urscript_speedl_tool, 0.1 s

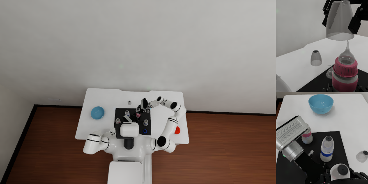R 17 1304 489, -61 80 3, 5 0 100, 43. L 19 1435 474, 65 40 65, 71 0 -71, 47. Camera 1480, 1 88 47, 100 -1 0

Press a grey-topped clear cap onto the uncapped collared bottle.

speedl(in_tool([-0.089, 0.012, 0.101, -0.02, 0.01, -0.11]), a=5) # right
rq_move(255) # right
speedl(in_tool([0.000, 0.000, 0.000, 0.00, 0.00, 0.00]), a=5) # left
rq_move(241) # left
